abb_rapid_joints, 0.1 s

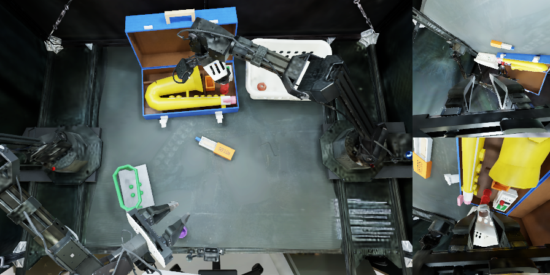R joints -29 46 -45 0 108 -48, 233 -50 102, -15 -32 -94, 92 31 -25, 27. L joints -51 10 16 65 76 40, -176 73 210, 52 -71 -46, 59 70 -41, 36. Camera -136 -5 860, 22 2 -98, -1 -100 -2
T_ROB_R: MoveAbsJ [-29.4,46.5,-45.0,-0.3,108.0,-48.4], vmax, fine, tool0;
T_ROB_R: g_MoveTo 27.5;
T_ROB_L: MoveAbsJ [-50.9,9.9,16.2,65.1,75.8,39.9], vmax, fine, tool0;
T_ROB_L: g_MoveTo 35.7;

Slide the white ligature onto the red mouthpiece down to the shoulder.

T_ROB_R: MoveAbsJ [-29.1,45.2,-42.8,-0.4,106.3,-48.0], vmax, fine, tool0;
T_ROB_R: g_MoveTo 0.0;
T_ROB_L: g_MoveTo 36.5;
